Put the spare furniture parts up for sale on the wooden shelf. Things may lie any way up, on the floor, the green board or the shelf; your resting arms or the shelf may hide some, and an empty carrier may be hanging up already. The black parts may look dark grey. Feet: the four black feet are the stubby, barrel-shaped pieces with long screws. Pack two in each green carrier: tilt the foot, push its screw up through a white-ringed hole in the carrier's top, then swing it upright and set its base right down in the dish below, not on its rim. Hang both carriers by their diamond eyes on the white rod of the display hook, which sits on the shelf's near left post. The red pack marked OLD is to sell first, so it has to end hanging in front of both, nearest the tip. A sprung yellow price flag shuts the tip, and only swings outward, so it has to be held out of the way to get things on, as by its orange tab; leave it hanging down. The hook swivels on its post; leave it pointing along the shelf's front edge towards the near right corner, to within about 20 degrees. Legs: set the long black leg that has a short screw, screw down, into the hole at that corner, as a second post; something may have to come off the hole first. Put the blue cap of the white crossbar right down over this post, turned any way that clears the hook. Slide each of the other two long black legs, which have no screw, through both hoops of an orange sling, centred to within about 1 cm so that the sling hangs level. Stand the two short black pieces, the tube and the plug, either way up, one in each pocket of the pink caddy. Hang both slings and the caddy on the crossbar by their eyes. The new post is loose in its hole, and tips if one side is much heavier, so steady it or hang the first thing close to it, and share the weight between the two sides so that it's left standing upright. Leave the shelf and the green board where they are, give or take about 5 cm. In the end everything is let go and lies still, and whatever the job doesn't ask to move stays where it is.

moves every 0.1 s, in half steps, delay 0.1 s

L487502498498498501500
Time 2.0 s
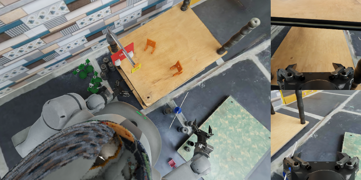C578 R613756252536557574589502454097e507707152 L491757318561560552564500424097e377678227

L473504497
L441508493493492504500e467458505
L414510489488486508500e459440501
L389512487486484512496
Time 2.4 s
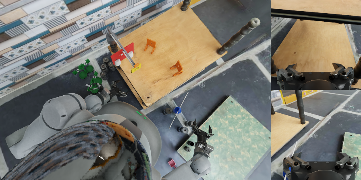C578 R613756252536557574589502454097e507707152 L483759317558563552568498427097e374673226

L376512485484480512500
L366514486486480512484
L366514486488482510486e471416488
L365512487488482510478e470414499
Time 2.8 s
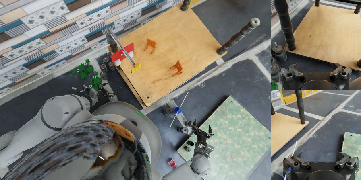C578 R613756252536557574589502454097e507707152 L457762314546572552578496437086e369657221

L362508487489484512485
L364504480489482512478
L363500478488478513484
L381502481488478510478e493434498
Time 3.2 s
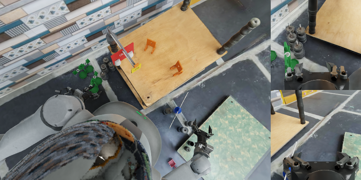C578 R613756252536557574589502454097e507707152 L430763310533580551586497448061e365641219

L396504486489480509485e489448509
L424514494491484511488
L446520502492486509494
L475522508495490504500
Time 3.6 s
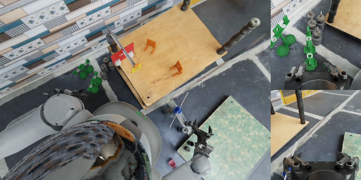C578 R613756252536557574589502454097e507707152 L411765308521585548592500461041e364633219

L488522510497492503500e488516523
L495514507e488506523
L500504500
hold
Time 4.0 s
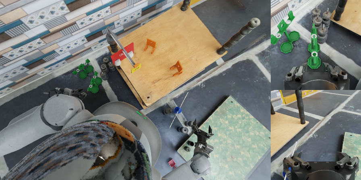C578 R613756252536557574589502454097e507707152 L409768309517587547594501465040e363635221

hold
L505522509
L509540516
L507542518
L503534513
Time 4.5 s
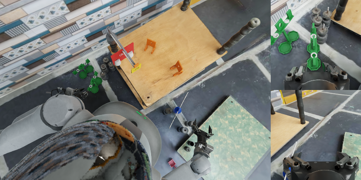C578 R613756252536557574589502454097e507707152 L410773312517586547594500465040e363641223

L499520508
L501516507
L501518507
L501516507
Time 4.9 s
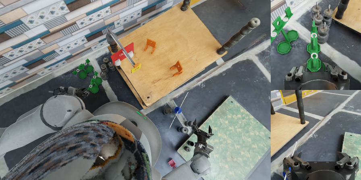C578 R613756252536557574589502454097e507707152 L410776313517587547594500465040e363645225

L500516506
L501516504
L502514506
L501514507
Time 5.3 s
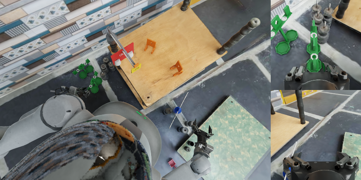C578 R613756252536557574589502454097e507707152 L411780315517586547594500465040e363649226

L500510506
L497506500500498500460
L499502498500498500460
L499502498500500500472
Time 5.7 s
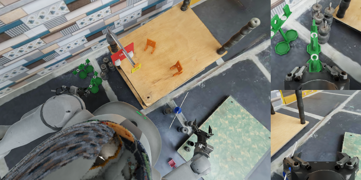C578 R613756252536557574589502454097e507707152 L411781316517586547594500466028e363650227

L500500500500500500492
L500500500500500500492
L500500500500500500492
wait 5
L500486500
L500472500
L493448501497500500492
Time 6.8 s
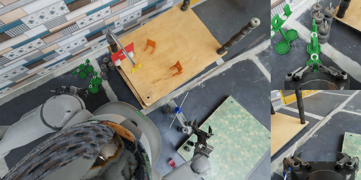C578 R613756252536557574589502454097e507707152 L411780315517587547594500466008e363648226

L486430499496500498492
L469432495495500497492
L454442489492498497492
L418452478489496496492
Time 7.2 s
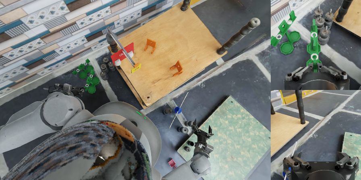C578 R613756252536557574589502454097e507707152 L406768314518588543594497467008e361636225

L394456472488496495492
L369456467486492496492
L366450467485490495492e515432484
L374452479488492495492e514456485
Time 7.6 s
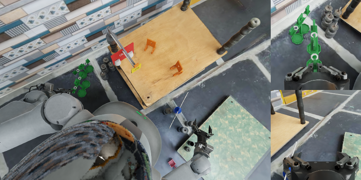C578 R613756252536557574589502454097e507707152 L386758307523591535595488471008e362620224

L381456494490492498492
L394470512494498500492
L403482525e490518513
L400504549504508502492e483550520
